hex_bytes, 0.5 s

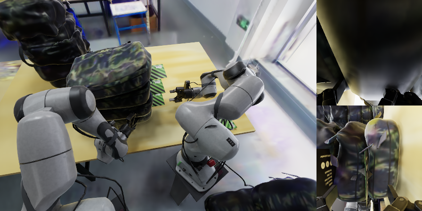R 84 882 782, -99 0 -16, 0 100 0, 88. L -137 857 595, 47 1 88, -1 -100 1, 67. Camera 1000, 0 79 62, 100 0 0

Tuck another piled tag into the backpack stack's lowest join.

8008017AC8037FA7FB00A7A68035A4800800800409
